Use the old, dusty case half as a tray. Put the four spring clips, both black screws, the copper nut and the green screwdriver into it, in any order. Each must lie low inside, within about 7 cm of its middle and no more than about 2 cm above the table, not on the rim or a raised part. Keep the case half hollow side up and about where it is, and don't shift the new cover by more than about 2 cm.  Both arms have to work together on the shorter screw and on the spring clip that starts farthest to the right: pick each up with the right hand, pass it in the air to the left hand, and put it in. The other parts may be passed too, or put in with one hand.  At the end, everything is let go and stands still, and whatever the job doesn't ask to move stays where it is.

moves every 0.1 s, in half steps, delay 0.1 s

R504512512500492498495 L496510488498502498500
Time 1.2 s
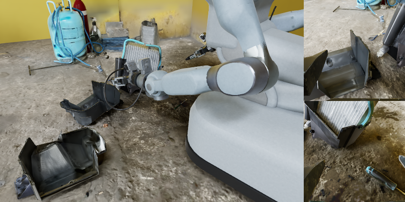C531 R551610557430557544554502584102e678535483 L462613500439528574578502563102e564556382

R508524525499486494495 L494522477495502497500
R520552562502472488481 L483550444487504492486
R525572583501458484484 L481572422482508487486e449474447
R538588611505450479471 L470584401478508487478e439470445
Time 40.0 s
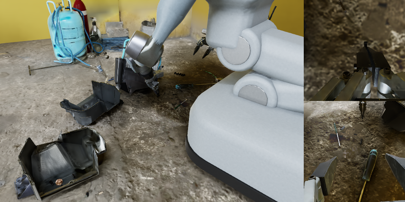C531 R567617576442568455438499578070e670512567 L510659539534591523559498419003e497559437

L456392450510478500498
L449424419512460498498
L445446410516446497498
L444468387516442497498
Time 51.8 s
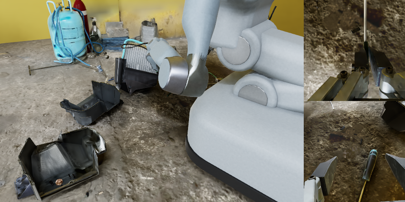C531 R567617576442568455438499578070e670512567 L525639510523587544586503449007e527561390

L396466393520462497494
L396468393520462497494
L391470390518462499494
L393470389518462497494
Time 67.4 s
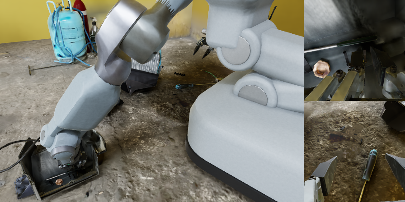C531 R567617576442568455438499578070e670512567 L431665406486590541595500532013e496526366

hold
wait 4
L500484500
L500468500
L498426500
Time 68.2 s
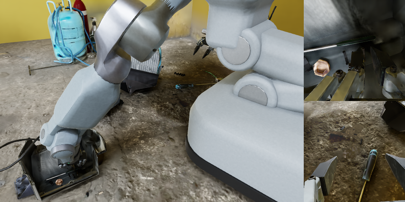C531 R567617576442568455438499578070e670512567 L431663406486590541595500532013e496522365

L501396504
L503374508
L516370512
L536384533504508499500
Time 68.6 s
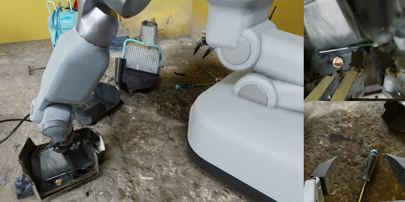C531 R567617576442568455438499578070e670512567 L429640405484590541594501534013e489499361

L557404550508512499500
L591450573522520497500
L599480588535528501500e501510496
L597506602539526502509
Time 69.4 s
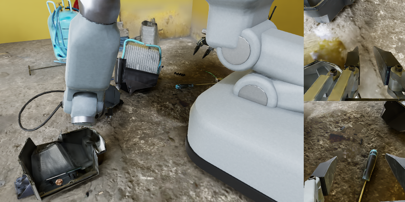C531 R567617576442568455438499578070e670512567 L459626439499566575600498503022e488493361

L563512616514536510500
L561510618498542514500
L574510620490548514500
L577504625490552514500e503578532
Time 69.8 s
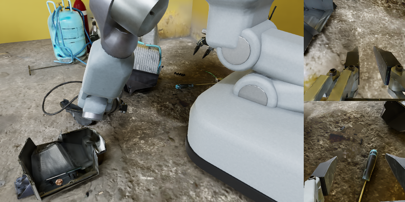C531 R567617576442568455438499578070e670512567 L474631460516565575597504475022e495512360

L576506624488552516500e501590546
L577504625488552516500
L577502625488552514500
L577506625488552514500
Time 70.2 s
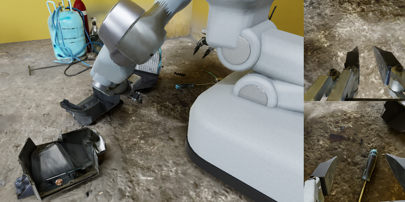C531 R567617576442568455438499578070e670512567 L490635482534575556579508440022e495529371

L579508625488552514500
L580508623488554514500
L576510620486554514500
L573520612484554515500
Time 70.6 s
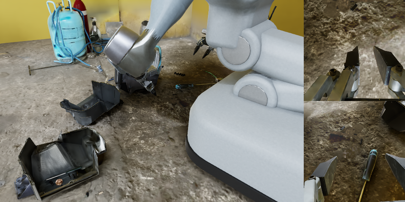C531 R567617576442568455438499578070e670512567 L507638504544584532550507414022e490546396

L574528608484554517500
L566554583488540512500
L561574563491526507500
L541584528493510505500
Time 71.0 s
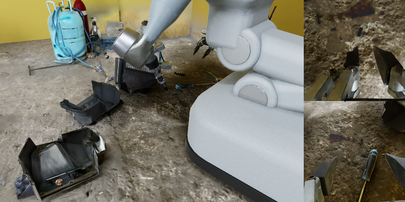C531 R567617576442568455438499578070e670512567 L522645524542590510519502402022e490555428

L533576515e518508548
L514556500e506502525
L508538497
L501514504
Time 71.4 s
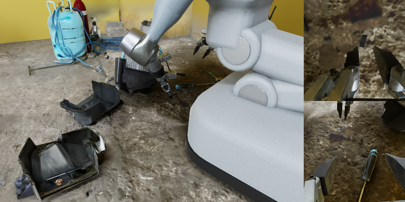C531 R567617576442568455438499578070e670512567 L528658527541591507517500401022e494557437

L500506502
hold
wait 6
L504514501
L510526500
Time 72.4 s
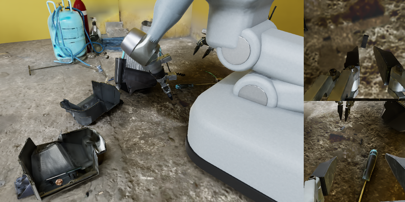C531 R567617576442568455438499578070e670512567 L528660527541591507516501401022e494558438

L512526496
L511522494
L510520496
L510518496
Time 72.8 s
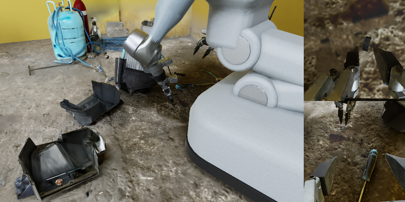C531 R567617576442568455438499578070e670512567 L530664528541591508516501401022e496559440

L507516495
L508516497
L508512497
L508510497e495496509
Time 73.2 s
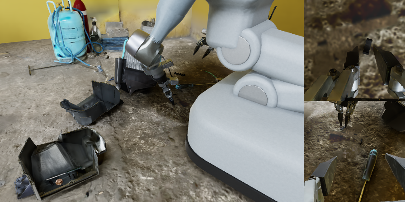C531 R567617576442568455438499578070e670512567 L531666528541591508516501401022e497559441

L506512497e495496509
L499508496498500500478
L500502498498500500478
L500500498500500500487
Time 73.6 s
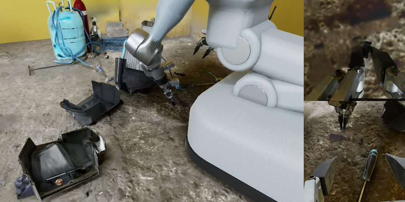C531 R567617576442568455438499578070e670512567 L532668527541591507516500401011e497559442

L500500500500500500493
L500500500500500500493
L500500498500500500493
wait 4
L496484499
L492466499
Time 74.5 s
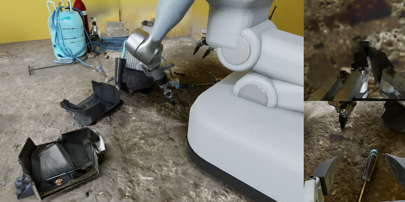C531 R567617576442568455438499578070e670512567 L532668527541591507516500401008e496558441

L480426499
L469392499
L448384480502490500493
L439388459502482500493
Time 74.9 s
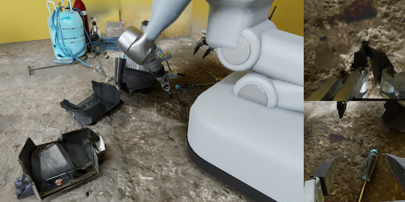C531 R567617576442568455438499578070e670512567 L527653524541591506518499402008e490555434

L421424425502470502493
L423450411502462502493
L420472393498460500493e484448361
L421474397498460500493e491442370
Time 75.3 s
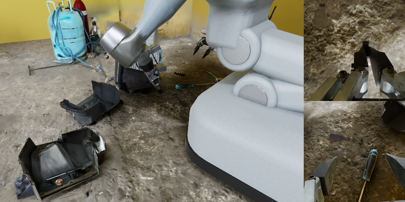C531 R567617576442568455438499578070e670512567 L511640508538591515540499408008e483546410

L414478394498460502493
L418478394498460502493
L416480392498458502493
L416480392498458502493
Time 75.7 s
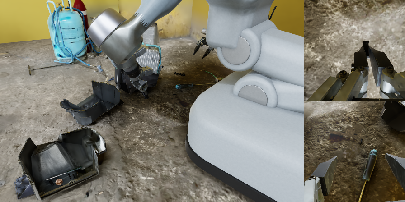C531 R567617576442568455438499578070e670512567 L494635487531592525565498424008e483533386

L413482388496460503493
L412482391496460503493
L412482391498460502493
L413484386496460501493
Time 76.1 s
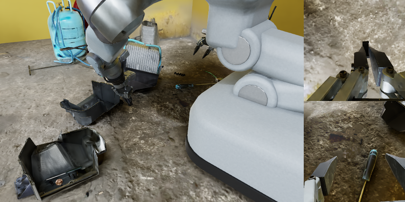C531 R567617576442568455438499578070e670512567 L476631466522592532584498446008e484514370

L410486383496460501493
L409486385496460503493
L408486381494460503493
L410486381494460503493
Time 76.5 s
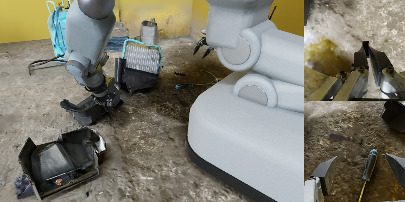C531 R567617576442568455438499578070e670512567 L461628447513592536595498470008e484495364

L410488379494460503493
L413488376494460501493
L409488377494458501493
L407490377494458503493
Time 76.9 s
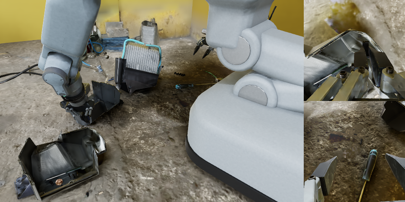C531 R567617576442568455438499578070e670512567 L444624425502593537600498499008e482480365

L415516386494458503493e495504505
L422542393494458501493e501542494
L448586427496476501493
L464616455498492502493
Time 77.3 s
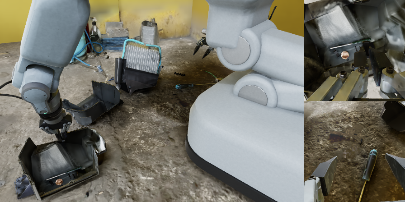C531 R567617576442568455438499578070e670512567 L426629402491594532596499529008e482484365

L478626487
L477624494501494504493
L482602499
L488584498
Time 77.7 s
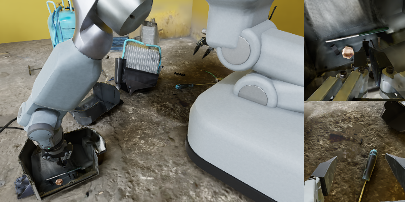C531 R567617576442568455438499578070e670512567 L424652399490594532595500530008e489511364

L487554494e511568533
L491536495e508548525
L488512498
L490502500
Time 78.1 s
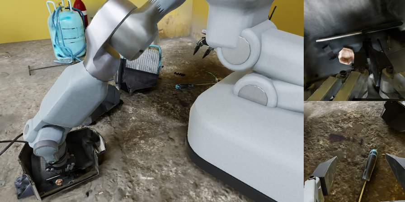C531 R567617576442568455438499578070e670512567 L424665398489594532595500532008e491526370

L494498501502500500514
L498500502502500500512
L496500501500500500510
hold
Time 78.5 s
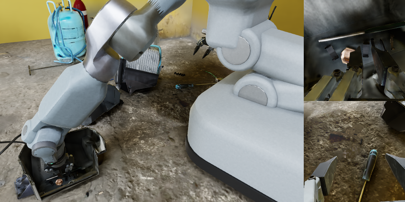C531 R567617576442568455438499578070e670512567 L423665398489594532595500532017e491526371

hold
hold
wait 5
L502484500
L502466500
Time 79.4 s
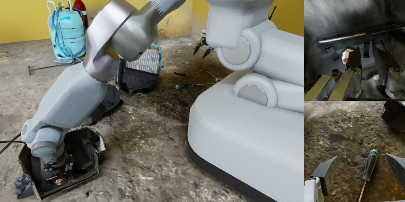C531 R567617576442568455438499578070e670512567 L423664399490594532595500532018e491525370

L500422498
L500392502
L505370507
L516368514
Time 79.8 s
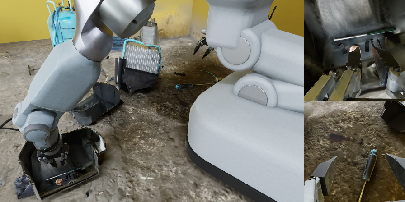C531 R567617576442568455438499578070e670512567 L421647398488594532594501533018e488508365

L536382537504506499500
L554400558508510499500
L589448585516516497500
L597482602524520500500
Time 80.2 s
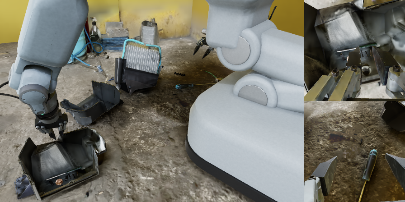C531 R567617576442568455438499578070e670512567 L424623407487592538595501530018e481479366

L605508613526518500500
L591514615525516502500
L590516621527516502500
L585512624529516503500
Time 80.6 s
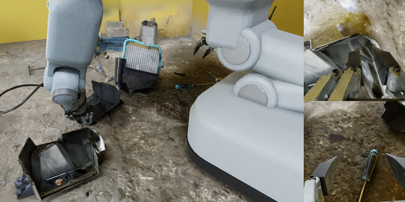C531 R567617576442568455438499578070e670512567 L443625428491584554598499517018e481480366

L581510625529514503500
L578508623529514503500
L578508623515522504500
L576510622499530506500
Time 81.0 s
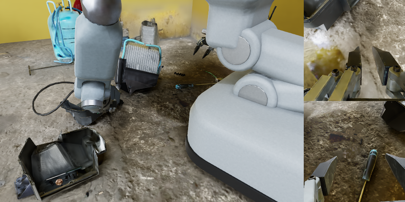C531 R567617576442568455438499578070e670512567 L460628451497573568600500505018e486495362

L573502630495534507500e530592499
L575500630497534505500e528604512
L573500630497532505500
L571502628495534505500
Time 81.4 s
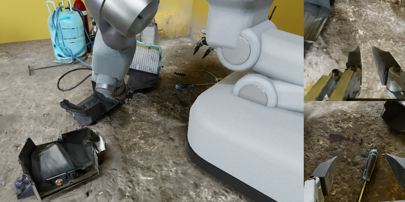C531 R567617576442568455438499578070e670512567 L476632474510577563598503480018e491514364

L579504627493534505500
L577506625493534505500
L583504625494536503500
L578508621493536505500
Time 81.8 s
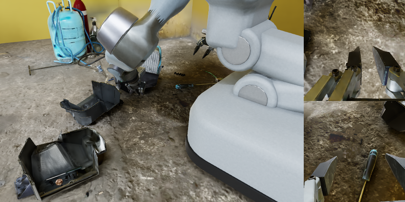C531 R567617576442568455438499578070e670512567 L491634498522582553590505456018e491534378

L576512620491534506500
L578512619491534506500
L575514616491536506500
L575516614491536506500e497544656
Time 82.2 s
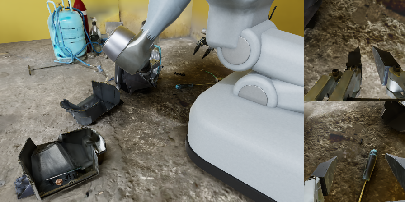C531 R567617576442568455438499578070e670512567 L508637521530586541576504435018e488548404

L573522612489536506500e508534665
L576528609489536506500
L565554593491528506500
L556578574492518503500
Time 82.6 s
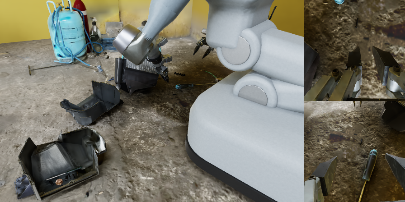C531 R567617576442568455438499578070e670512567 L524641545536589527557502418018e490555435

L539590538492508503500
L526584520
L511562504
L510542498
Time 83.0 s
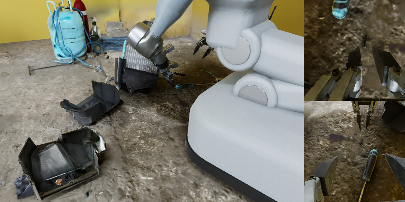C531 R567617576442568455438499578070e670512567 L531654554536591523552501414018e497557452

L504520497
L506508497
L503504495
L504504497
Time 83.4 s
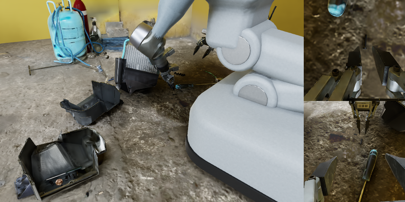C531 R567617576442568455438499578070e670512567 L532659554536591522552500415018e500557454

L504504497
hold
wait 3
L507514503
L511526504
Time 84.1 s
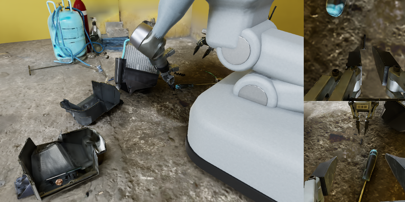C531 R567617576442568455438499578070e670512567 L533660554536591522552500414018e500557454

L510526500
L504524499
L502520502
L504518501
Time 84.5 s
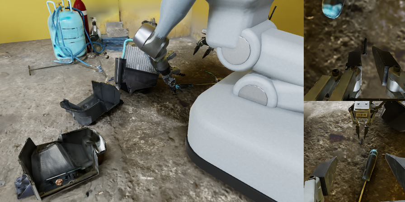C531 R567617576442568455438499578070e670512567 L535664555536591522552500414018e503558457

L504516499
L504516501e498494512
L502510500e493492509
L496508501
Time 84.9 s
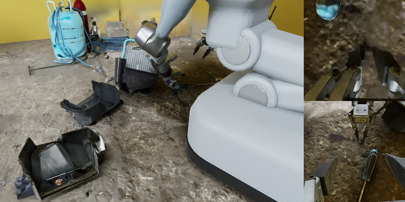C531 R567617576442568455438499578070e670512567 L537668555536591522552500414018e504558459

L499508504
L501506504500500500481
L498504500500500500481
L495502497500498500489
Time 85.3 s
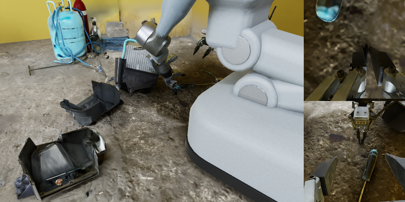C531 R567617576442568455438499578070e670512567 L537668556536591522551500414008e505558460

L495502497
L495502497
L495502497
L495502497
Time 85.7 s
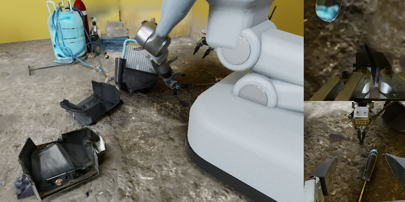C531 R567617576442568455438499578070e670512567 L537669556536591522552501414004e505558460

L496502499
L498502498
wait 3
L493484497
L491466493
L487420494
L483380497
L464370475506496499496
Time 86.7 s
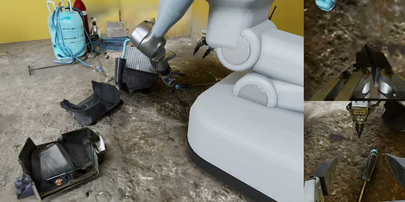C531 R567617576442568455438499578070e670512567 L534664551535591520553498415004e500557455

L454380453506488499496
L441416420506476499496
L440444406506470497496
L438466390504468497496
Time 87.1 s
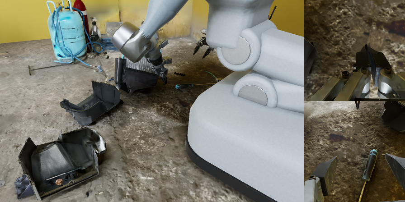C531 R567617576442568455438499578070e670512567 L519643538531591526565500424004e487552431

L437468395504468499496
L437468395504468499496
L435470395504468497496
L432472393504466497496
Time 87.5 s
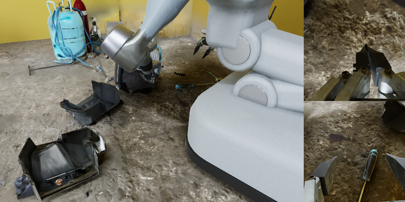C531 R567617576442568455438499578070e670512567 L504638514524591533581500442004e486546402

L428474392504466499496e529446378
L430474392504468499496
L428474392502466500496
L426476390502466502496
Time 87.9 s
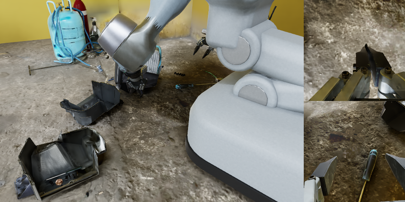C531 R567617576442568455438499578070e670512567 L488634491515591539593500464004e491534378

L428476392502468502496
L427478388502468500496
L424480389502466500496
L423482385500466500496
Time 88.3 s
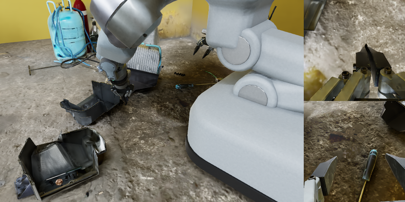C531 R567617576442568455438499578070e670512567 L474630471506590543599500485004e493517364

L423484383500466500496
L422484381498466500496
L424488376498468500496
L428490376496470501496
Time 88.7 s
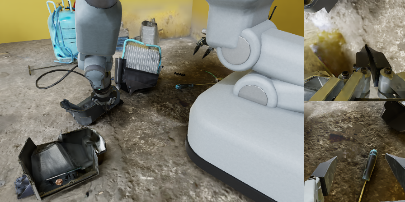C531 R567617576442568455438499578070e670512567 L455625446493589545599500515004e483486364

L430494363494468499496
L427490370498466498496
L416486378500464502496
L421510385498464502496
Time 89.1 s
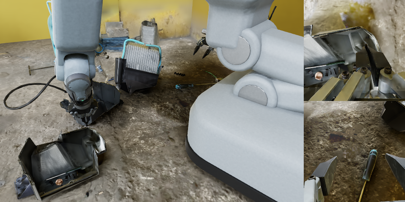C531 R567617576442568455438499578070e670512567 L440623421484590541592499538004e475471374

L426534394498462500496
L450582429502476500496
L465614459502494502496
L476626488505494503496
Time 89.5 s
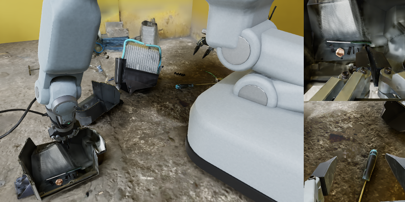C531 R567617576442568455438499578070e670512567 L430635402479591535585499553004e481483367

L468620503505492505496
L476602514505494505496e558650511
L481584509503496504496e537616527
L485554506
